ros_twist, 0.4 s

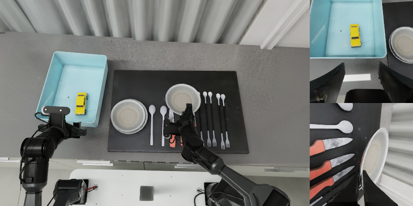R 289 -143 101, 76 -3 -65, 65 -1 76, 5. L 212 283 163, 54 -2 -84, -5 -100 -1, 59. Camera 0 -1 921, 38 -2 -93, 3 -100 3

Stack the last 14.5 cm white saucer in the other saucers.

right_twist: {linear: {x: -0.064, y: 0.272, z: 0.010}, angular: {x: -0.01, y: 0.05, z: 0.67}}
right_gripper: {position: 0.000}
left_twist: {linear: {x: 0.000, y: 0.000, z: 0.000}, angular: {x: 0.00, y: 0.00, z: 0.00}}
left_gripper: {position: 0.060}
